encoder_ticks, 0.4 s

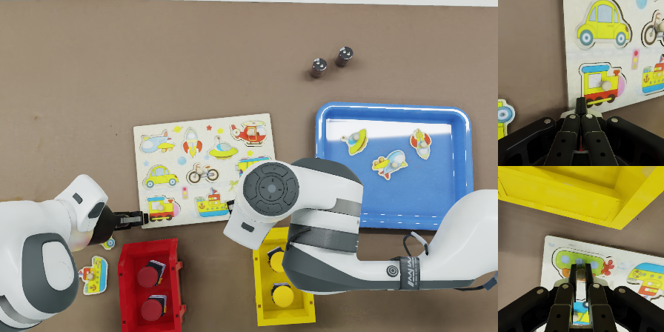R joints -31 79 91 -110 -81 95 -117, 469 -36 21, 0 1 -100, -31 95 0, 12. L joints -29 -3 3 -148 -52 151 18, 429 207 19, 7 -45 -89, 9 -89 45, 1. Camera 423 -11 867, 14 0 -99, 0 -100 1
1700,2945,3082,794,1132,3126,718,12,1717,2018,2079,359,1458,3765,2255,1

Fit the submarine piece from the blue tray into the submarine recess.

1698,2934,3091,794,1146,3117,732,28,1716,2050,2078,367,1468,3770,2253,0
